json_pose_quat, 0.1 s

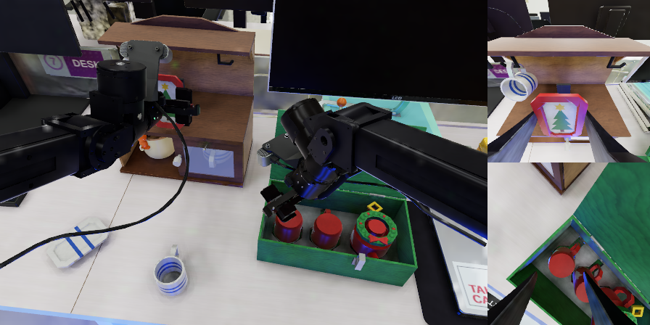R 365 -50 104, 23 21 -95, 68 -73 0, 64. L 491 206 232, 94 -4 -34, -4 -100 0, 70. Camera -17 -6 607, 68 8 -72, 12 -99 0
{"right": {"position": [0.365, -0.050, 0.104], "rotation": [0.056, -0.919, -0.361, -0.146], "gripper": 0.064}, "left": {"position": [0.491, 0.206, 0.232], "rotation": [0.011, 0.819, -0.016, 0.573], "gripper": 0.070}}

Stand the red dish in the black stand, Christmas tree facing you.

{"right": {"position": [0.365, -0.050, 0.096], "rotation": [0.054, -0.919, -0.361, -0.147]}, "left": {"position": [0.501, 0.205, 0.233], "gripper": 0.059}}
